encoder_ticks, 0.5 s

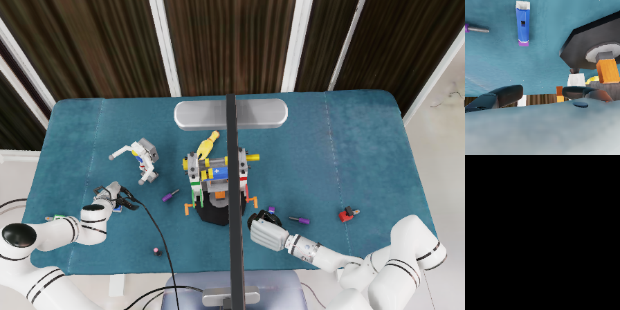R joints 39 -81 -3 -98 -100 60 -92, 357 -115 135, 71 -4 -71, 8 100 2, 45, tips -11 93 127, -26 129 150, -24 69 86, -40 74 74, -55 78 62. L joints -53 -60 -18 -94 -35 33 50, 434 291 107, -6 -61 -79, 81 43 -40, 32, tips -12 94 122, 3 123 150, 10 72 83, 28 75 80, 45 79 71. Camera -43 0 1238, 49 -2 -87, -6 -100 -1
2492,1127,2009,935,906,2726,1005,45,-11,93,127,-26,129,150,-24,69,86,-40,74,74,-55,78,62,1450,1361,1844,979,1648,2428,2616,32,-12,94,122,3,123,150,10,72,83,28,75,80,45,79,71

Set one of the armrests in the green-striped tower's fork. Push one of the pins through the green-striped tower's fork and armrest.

2460,1062,1979,999,946,2699,1096,42,-11,93,127,-26,129,150,-24,69,86,-40,74,74,-55,78,62,1562,1148,1771,934,2005,2724,2414,30,-12,94,122,3,123,150,10,72,83,28,75,80,45,79,71
